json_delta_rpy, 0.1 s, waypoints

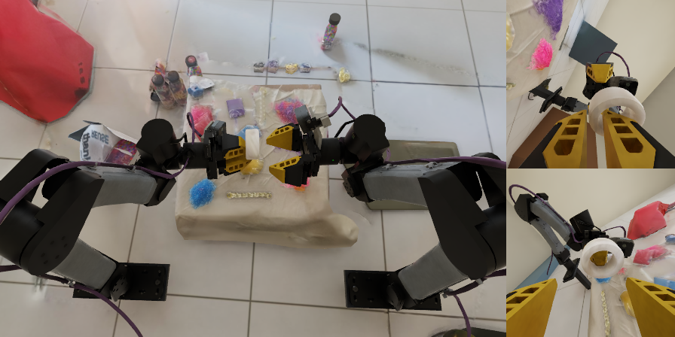R 267 -27 393, -7 100 -1, 86 5 -51, 87. L 272 29 375, 10 -99 -7, 52 -1 85, 16. Camera 47 6 962, 31 1 -95, 3 -100 0

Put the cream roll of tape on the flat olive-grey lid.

{"right": {"position": {"x": 15.4, "y": 23.1, "z": 3.5}, "rotation": {"roll": 0.1, "pitch": -1.0, "yaw": -2.6}}, "left": {"position": {"x": -4.2, "y": 0.4, "z": -0.3}, "rotation": {"roll": -0.4, "pitch": -1.4, "yaw": -1.0}, "grip": 0.00}}
